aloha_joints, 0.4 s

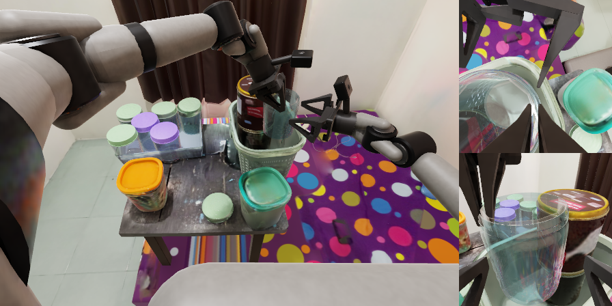R joints 0 50 -4 -120 40 9 -41, 559 -122 260, 52 85 -12, 85 -52 1, 89. L joints -71 22 -59 -80 21 22 -72, 537 -63 295, -16 -52 -84, -96 29 1, 6. Torso joints 644. Base. Camera 63 58 619, 70 1 -72, 1 -100 -1
[-1.237, 0.391, -1.035, -1.396, 0.367, 0.393, -1.256, 0.06, 0.007, 0.868, -0.061, -2.089, 0.706, 0.166, -0.717, 0.99, 0.644, 0.000, 0.000, 0.000]

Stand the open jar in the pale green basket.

[-1.237, 0.391, -1.035, -1.396, 0.367, 0.393, -1.256, 0.00, 0.135, 1.007, 0.103, -2.151, 0.828, 0.119, -0.768, 1.00, 0.644, 0.000, 0.000, -0.001]
